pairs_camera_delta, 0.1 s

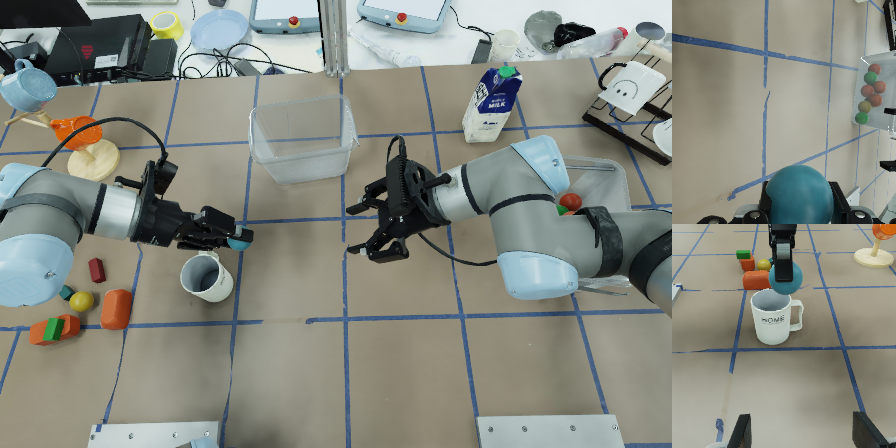R 27 11 633, -77 27 58, -1 -91 41, 71. L -166 28 641, 80 23 56, 60 -36 -71, 39. Camera 795, -5 -41 -91

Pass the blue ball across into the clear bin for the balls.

R: position x=-59 y=+6 z=+1 rotation rx=-0.1 ry=-2.0 rz=+0.3 grip=-1 | L: position x=+97 y=-8 z=-2 rotation rx=+0.4 ry=+5.5 rz=-1.3 grip=-39
